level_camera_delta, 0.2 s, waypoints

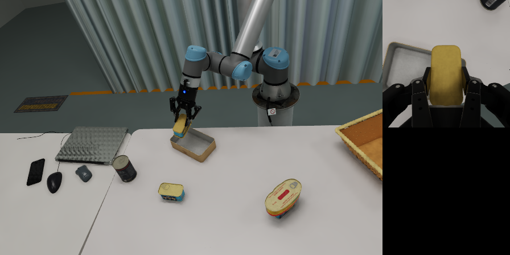R -207 792 843, -39 86 -32, -86 -22 45, 46. Camera 954, -14 70 70, 98 20 0

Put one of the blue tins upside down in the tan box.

R483515516485520484459
